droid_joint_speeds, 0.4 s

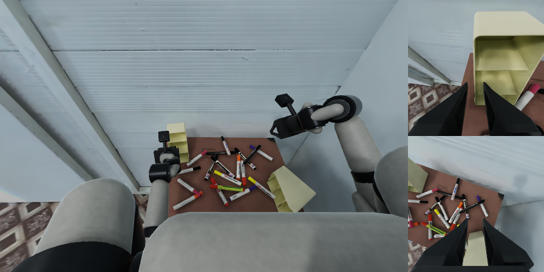R joints 0 37 11 -138 65 89 20, 492 -216 228, 54 20 -82, 34 -94 0, 30. L joints 27 6 1 -128 2 43 6, 521 224 74, 83 12 -54, 14 -99 0, 30. Torso joints 679. Base. Camera 63 58 641, 70 0 -72, 0 -100 0

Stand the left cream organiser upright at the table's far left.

[0.00, 0.00, 0.00, 0.00, 0.00, 0.00, 0.00, 0.66, -0.06, -0.17, 0.04, 0.15, -0.22, -0.06, -0.17, 1.00, 0.000, 0.000, 0.000, 0.000]
